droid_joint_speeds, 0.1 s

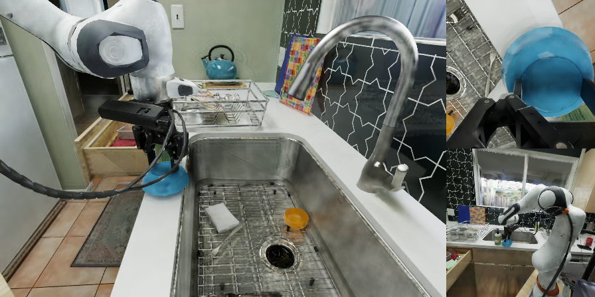R joints -29 -10 21 -136 4 129 -22, 474 -70 56, -1 -3 -100, -18 98 -3, 65. Camera 147 -477 369, 72 51 -46, 59 -81 2

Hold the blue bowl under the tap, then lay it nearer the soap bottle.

[0.01, 0.03, 0.02, 0.00, 0.00, 0.09, 0.01, 0.72]
